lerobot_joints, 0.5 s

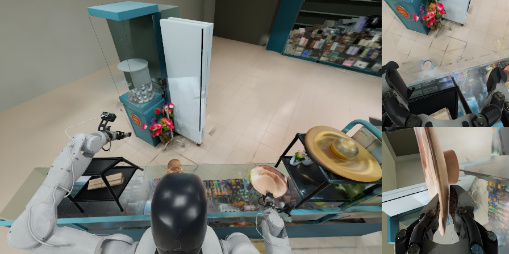R joints -137 -55 136 -125 60 19 -15, 336 -558 66, 86 -36 -38, -34 15 -93, 8. L joints 99 36 -121 -86 -35 0 -45, 563 355 432, 80 -19 -57, -24 -97 -1, 120. Camera -67 -43 1105, 70 -1 -71, -2 -100 0
{"right_j1.pos": -137.2, "right_j2.pos": -54.7, "right_j3.pos": 135.9, "right_j4.pos": -125.2, "right_j5.pos": 60.0, "right_j6.pos": 19.2, "right_j7.pos": -14.6, "right_grip.pos": 7, "left_j1.pos": 98.5, "left_j2.pos": 35.7, "left_j3.pos": -120.6, "left_j4.pos": -86.2, "left_j5.pos": -34.5, "left_j6.pos": -0.1, "left_j7.pos": -45.0, "left_grip.pos": 100}

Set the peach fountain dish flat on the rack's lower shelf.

{"right_j1.pos": -132.7, "right_j2.pos": -50.3, "right_j3.pos": 152.1, "right_j4.pos": -134.3, "right_j5.pos": 73.5, "right_j6.pos": 35.1, "right_j7.pos": -18.8, "right_grip.pos": 0, "left_j1.pos": 98.5, "left_j2.pos": 35.7, "left_j3.pos": -120.6, "left_j4.pos": -86.2, "left_j5.pos": -34.5, "left_j6.pos": -0.1, "left_j7.pos": -45.0, "left_grip.pos": 100}
